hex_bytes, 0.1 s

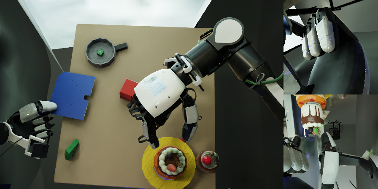R 78 659 118, 22 27 -94, 97 3 23, 51, tips 42 111 68, 46 35 74, 22 75 5, 35 74 -9, 46 75 -28. L -226 869 248, 41 0 91, 0 100 0, 4, tips 40 -88 68, 38 -57 70, 22 -73 14, 36 -74 -2, 50 -73 -16. Camera 870, 3 95 31, 100 -3 0

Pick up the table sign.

8087F77E07DF8A77DFABB8047DD7FA8008217F880080080080080080080080080082078982081D858849FFF800800800800800800800800800800800800800800800
